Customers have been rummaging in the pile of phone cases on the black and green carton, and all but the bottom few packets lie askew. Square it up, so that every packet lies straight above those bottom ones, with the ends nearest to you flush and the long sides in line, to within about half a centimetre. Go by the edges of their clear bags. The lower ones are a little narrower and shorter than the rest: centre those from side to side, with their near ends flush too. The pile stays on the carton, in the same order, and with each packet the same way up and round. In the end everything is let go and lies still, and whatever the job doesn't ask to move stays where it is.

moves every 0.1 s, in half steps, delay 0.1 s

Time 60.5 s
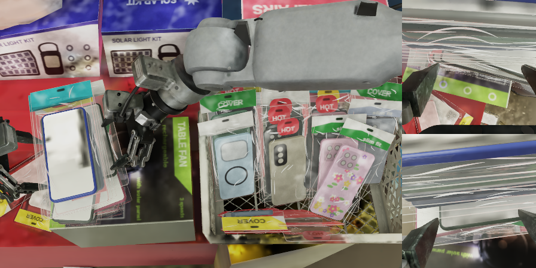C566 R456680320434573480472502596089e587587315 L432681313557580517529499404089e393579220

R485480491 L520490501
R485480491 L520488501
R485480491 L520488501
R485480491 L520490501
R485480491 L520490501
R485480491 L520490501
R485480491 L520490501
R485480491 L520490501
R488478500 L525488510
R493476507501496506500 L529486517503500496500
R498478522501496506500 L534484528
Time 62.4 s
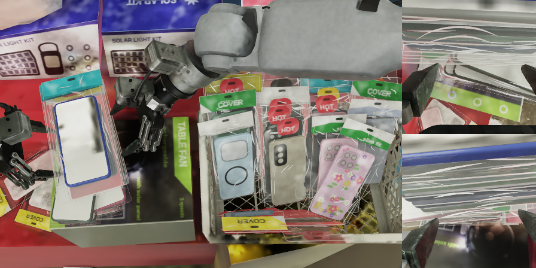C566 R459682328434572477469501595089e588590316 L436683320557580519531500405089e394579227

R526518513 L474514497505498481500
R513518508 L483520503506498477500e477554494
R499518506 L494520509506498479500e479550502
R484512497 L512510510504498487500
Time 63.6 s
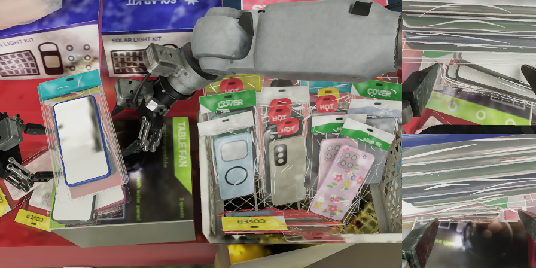C566 R459686329435573478469501595089e587593317 L436686321569568524532500405089e389588226

R484456489 L518468501
R483462491 L520472503
R484474489 L520482501
R484480489 L520486501
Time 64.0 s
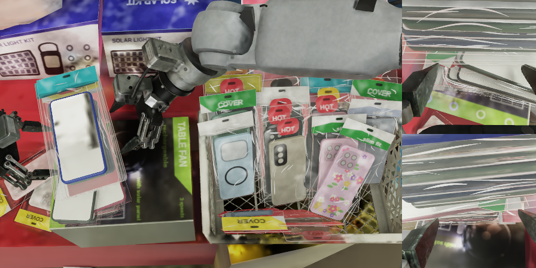C566 R459683329434572478469501595089e587591316 L436684321569568524532500405089e389588225

R484480489 L520486501
R484480489 L520486501
R484480489 L520486501
R484480489 L520486501
R484480489 L520486501
R484480489 L520488501
R484480489 L520488501
R484480489 L520486501
R484480489 L520486501
R484480489 L520488501
R482480477499506504500 L517486495501510496500
R482480464499514504500 L515484486501518496500
R479476448499520506500 L512482478503528494500
R476474437501526506500 L509484473503534494500
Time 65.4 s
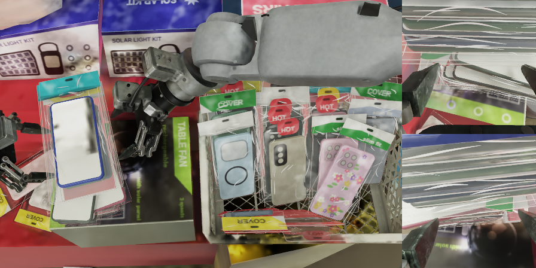C566 R458683326434573483477502597089e589591316 L435683319571568518525500403089e390588227

R474472430503528507500 L507490471501536496500
R473470432503528507500 L509492471501534496500
R475474447503522507500 L512494478501528496500
R475478457503516509500 L513498482501522496500
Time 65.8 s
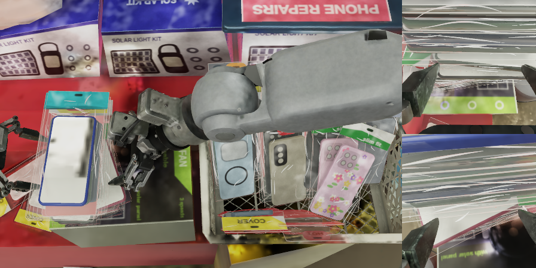C566 R457684315432574497498502600089e592591315 L433683314573568504505500400089e391588232

R476492477501508508500 L516508493501512496500
R477504492501500508500 L516514499499504496500
R496506499501498508500 L503514505
R514506498501500506500 L489510506
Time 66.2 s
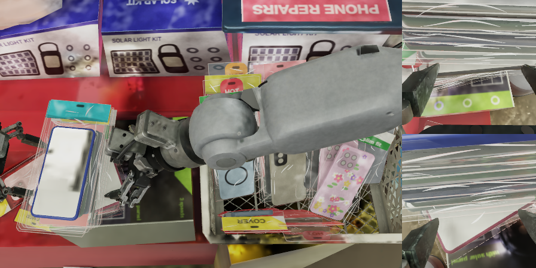C566 R456686310432573502505501600089e591592316 L432686311573569496496499400089e391589236

R532508514499486506500 L483512507501502494500e493528507
R548516527499472504500 L472516509501500496500e493532507
R547522547500472502500 L487522506501498496500
R534522538499472504500 L502522502501498496500
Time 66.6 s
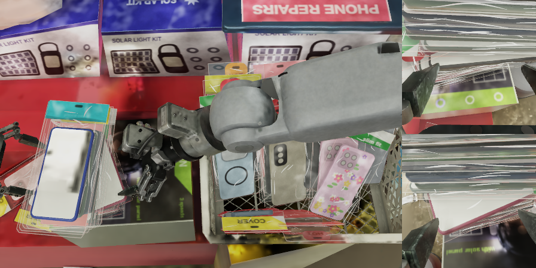C566 R461687311428569494492501600089e597594315 L430688312575566495494500400089e390594238

R511524528500478502500 L514514498
R499530520500486498500 L518508499
R483520505500492500500 L521502498
R480510499 L517500497e495508491
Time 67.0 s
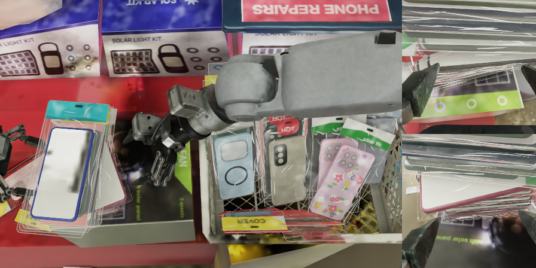C566 R464691316429568481475501597089e597596316 L432691312577564497495500400089e390595239

R481504495 L511500496500498500500e491510482
R481498495500502500500 L511498498500492498500
R483498495 L509498495500488498500
R483498493500504500500 L507498493500486500500
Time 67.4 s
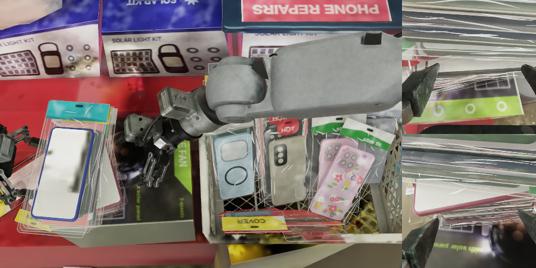C566 R460692316429568481475501597089e593597317 L434691312577564499499500400089e389597235

R481500491 L508500491500484500500
R482500489500502500500 L510498492500484498500
R483500491 L510498490500486498500
R483498491500504500500 L510500492500486500500
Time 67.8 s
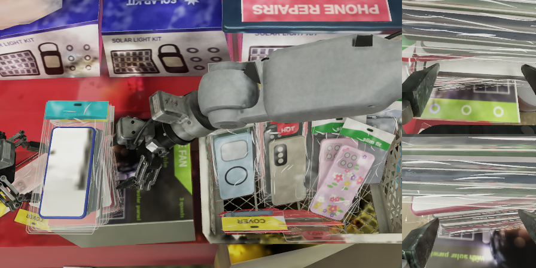C566 R456692315429568483478501597089e591598318 L435691311576564509511500401089e387597227

R485498493 L509498493500488500500
R487498492 L507498493500490500500
R491498492 L507498495
R495498493 L507498495
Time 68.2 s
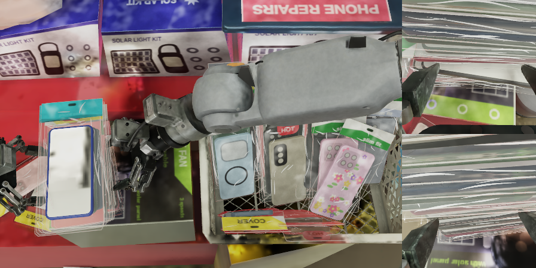C566 R454692314429568485480501598089e589598318 L435691310575565515520500402089e386598220

R501498494 L495500493
R503500496 L487500492
R505502497 L481502495
R505502497 L480504499500502500500
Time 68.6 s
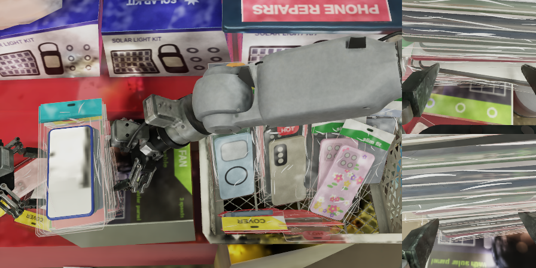C566 R454692314428568485480500598089e589598318 L434691309575564515519500402089e386598220

R505502497 L484504499500506500500
R504502499 L485502504500506500500
R504502499 L485502505500506500500
L486504502500506500500
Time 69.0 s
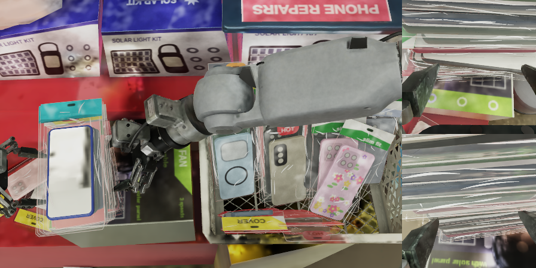C566 R455692314428568485480501598089e590598318 L431691309576564512516500401089e386598222

L486504502500506500500
L489502502
L493502503
hold
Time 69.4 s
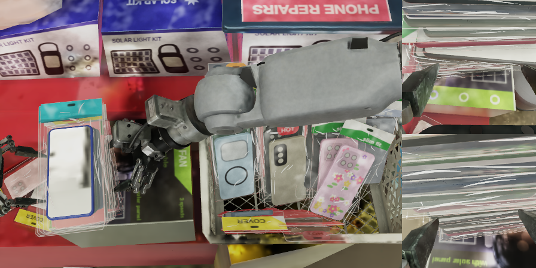C566 R455693314428568485479501598089e590598318 L429692310576564510513500401089e386598226

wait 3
R500500502 L495508503500508500500
R498500502 L493516507500518500500
R496500501 L495524507500512502500
R496500501 L499528504
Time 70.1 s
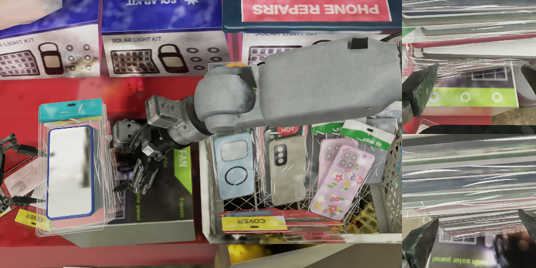C566 R455693314428568484479501598089e590598318 L429693310577564504506500400089e387598231

L511518498
L520508499
L522502500500496500500
R498498500 L519498497500494500500e492508476
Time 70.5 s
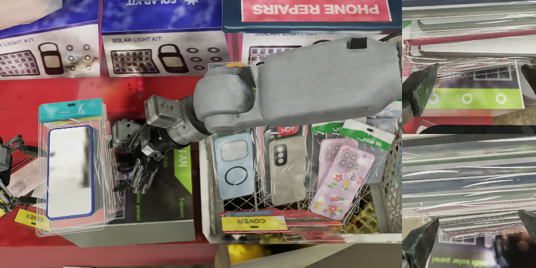C566 R455693314429568484479501598089e590598318 L431696311576564504506500400089e388599233

L517498495500490498500e489510468
L521496498500488498500
R498498500 L521498496500488498500
L521496496500488498500
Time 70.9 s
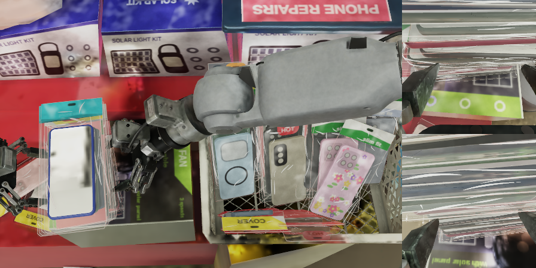C566 R455692314428568484479501598089e589598318 L433697311576565510513500401089e386600227

L517498495500490498500
R498498500 L515498495500494500500
R500500500 L501492494
R502502500 L487486494
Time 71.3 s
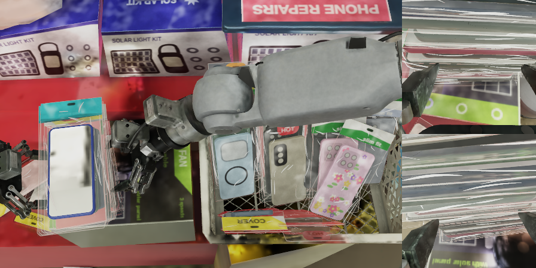C566 R454692314429568484479501598089e589598318 L435696310575564515520500402089e385600222

L492484499
L503484505
R496498499 L516486503
R490494498 L522488502
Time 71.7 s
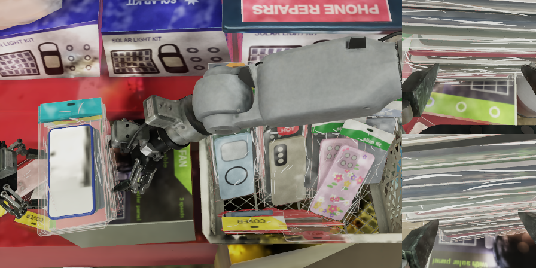C566 R454692314429568484479501598089e589598318 L435694310575565515520500402089e385600220

R490490498 L518490501
R490488498 L516488501
R491488492 L517488495
R492488486 L518490491
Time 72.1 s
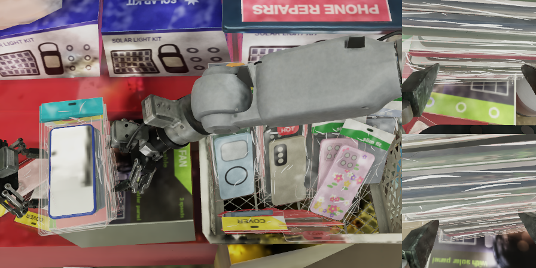C566 R455693314429569485480501598089e589598318 L435693310574566515520500402089e385599219

R494488479 L520492481
R495488471 L523492476
R495488473 L522494477
R494486477 L522492481
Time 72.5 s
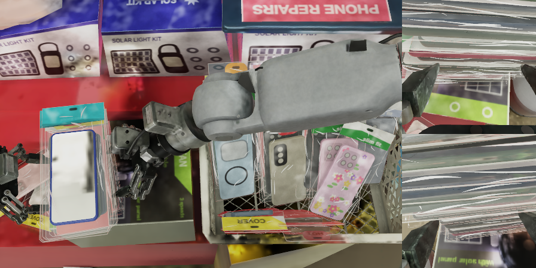C566 R455693311429569485480501598089e589598318 L435693307574566516521500402089e385601216

R493488484 L518494489
R492490490 L517494495
R503498496 L503500496
R516504499 L491506492
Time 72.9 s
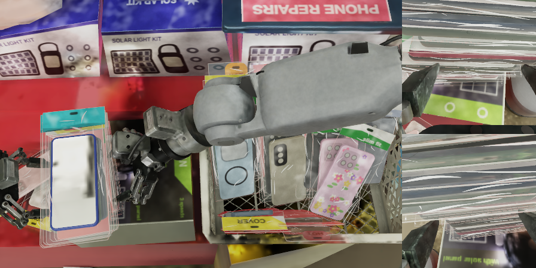C566 R456693309429569485480501598089e590598318 L436693305574565516520500402089e385601214

R519518505 L474518510
R519530507 L463528526
R511526504498502500500 L470524523
R504522513e503522505 L482522519
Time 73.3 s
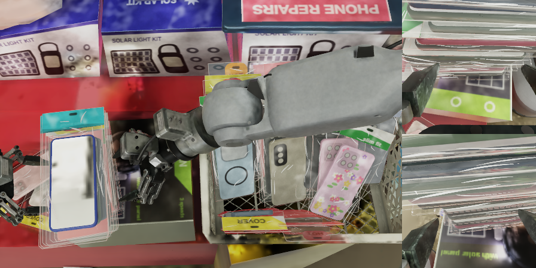C566 R458695310428568485479500598089e592599318 L433695307576564515519500402089e385601219

R497522520 L494520521
R494520523 L496518522
R495514515 L495514515
R491508507 L502508511
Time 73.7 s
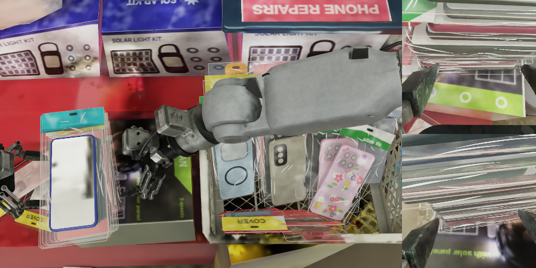C566 R458699313428568485480501598089e592603318 L431700311575564515519500402089e386601225

R488504498 L509504506
R489502496 L513500504
R489502496 L516500501
R488502498 L514500502
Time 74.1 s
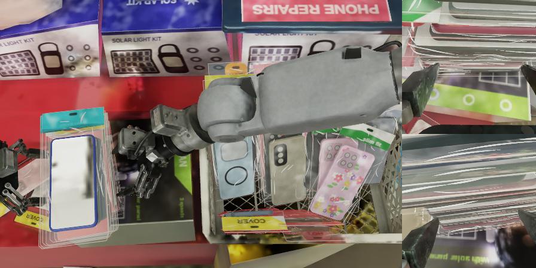C566 R456700314428568485480501598089e590603319 L432700313575564515520500402089e386601227

R489502496 L514500502
R492502499 L510500502e497506495
R496502499 L506500499e497508493
R496502497 L508498499
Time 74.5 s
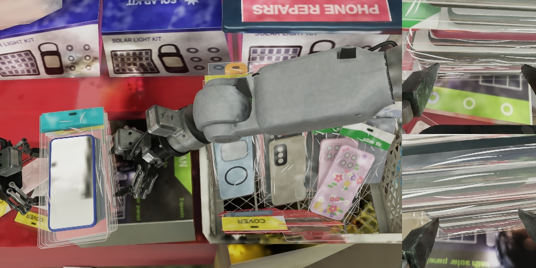C566 R454700313428568485480501598089e588603319 L433701313575565515520500402089e386601227

R496502497 L508498499
R496502497 L508498499
R496502497 L508498499
R496502497 L508498499
R496502497 L508498499
R496502497 L508498499
R496502497 L508498499
R496502497 L508498499
R496502497 L508498499
R496502497 L508498499
R496502497 L508498499
R519480497 L492478490
R539458495 L477458482
R513466494 L497468493
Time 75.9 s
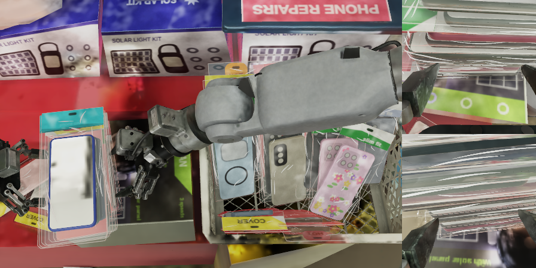C566 R456698313428568485480501598089e589603319 L432698312575564515519500402089e386601225

R475486494 L529490507
R473498491 L530500501
R490502496 L513500498
R516488499 L487484492
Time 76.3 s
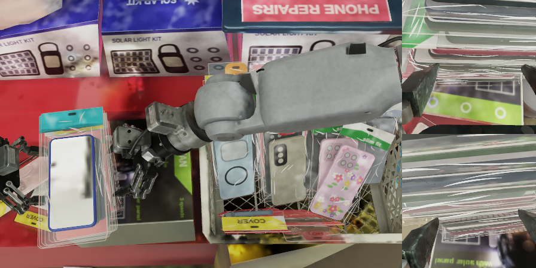C566 R455694312428568485480501598089e590600318 L434695312575565515520500402089e385601223

R536474500 L470470485
R510478500 L492478497
R474492496 L525494508
R473498491 L528500503
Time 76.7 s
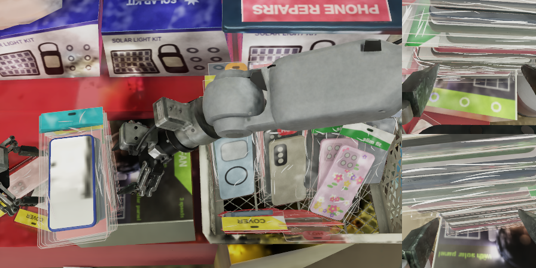C566 R457691312428568485480501598089e594599317 L433692311575564516520500402089e385601220

R490502496e495510503 L513500498
R524482500e532500491 L479480490499500504500
R552464503 L452460484498500510500
R522472502 L480468497501500508500
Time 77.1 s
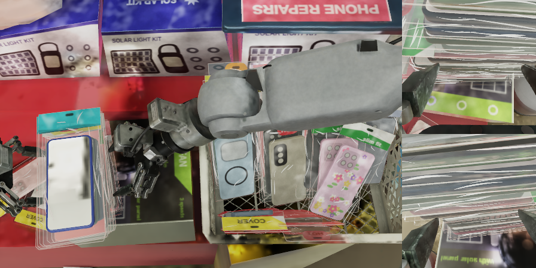C566 R458689311428568484480501598089e593599317 L432690309574566514519499402089e385600219

R478488496 L523486510
R475500492 L530500501
R490502496 L513500498
R516492501 L487492494500500502500
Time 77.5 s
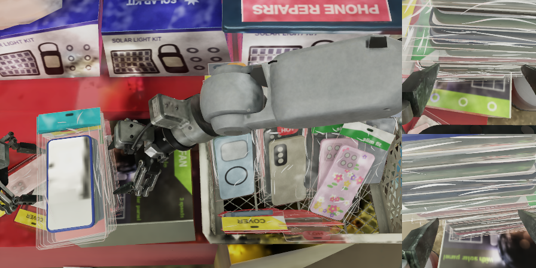C566 R457686311428568485480501598089e595597316 L433687310572568514520500402089e385599216

R536480500 L468484486499500504500
R511484498 L491488494
R475496494 L525496508
R473500491 L530500503
